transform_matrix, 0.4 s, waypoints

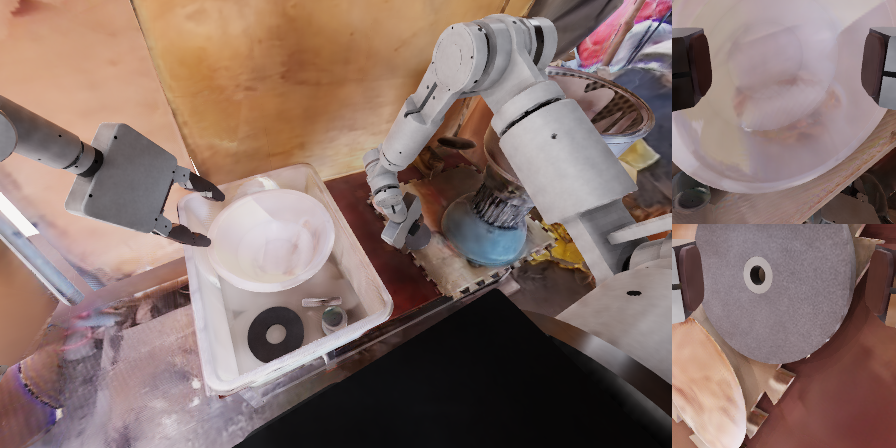R 526 -605 61, 21 -51 -83, -32 77 -55, 101. L 616 9 383, 25 -39 -88, 64 -61 46, 101. Base. Head -29 48. Camera 54 -29 896, 58 -32 -75, -48 -88 0
right matrix: -0.925 -0.316 0.209 0.526 -0.379 0.771 -0.512 -0.605 0.001 -0.553 -0.833 0.061; gripper: 0.101
left matrix: 0.722 0.643 0.254 0.616 0.685 -0.614 -0.392 0.009 -0.096 0.457 -0.884 0.383; gripper: 0.101
base: 0.000 0.000 0.000
head: -0.505 0.838

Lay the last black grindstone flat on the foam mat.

right matrix: -0.943 -0.260 0.208 0.519 -0.332 0.787 -0.520 -0.584 -0.029 -0.559 -0.828 0.119
left matrix: 0.722 0.644 0.254 0.616 0.685 -0.614 -0.391 0.009 -0.096 0.457 -0.884 0.383
base: 0.000 0.000 -0.001
head: -0.503 0.840
